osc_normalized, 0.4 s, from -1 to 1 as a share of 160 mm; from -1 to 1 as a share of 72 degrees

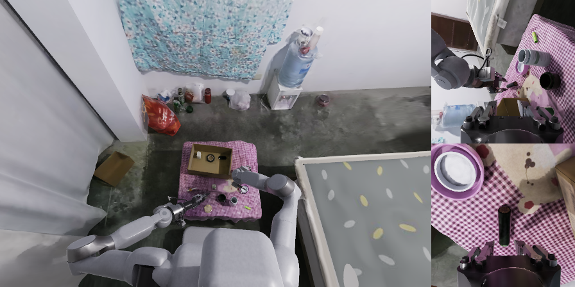R 600 -192 29, 44 -25 -86, 52 86 2, 34. L 358 68 207, 53 -73 -42, -35 27 -90, 35. Camera 78 26 1446, 46 1 -89, 7 -100 2

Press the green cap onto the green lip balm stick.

[-0.337, -0.066, 0.419, 0.247, 0.007, -0.215, 0.35, -0.090, 0.285, -0.277, -0.107, 0.283, 0.136, 0.37]
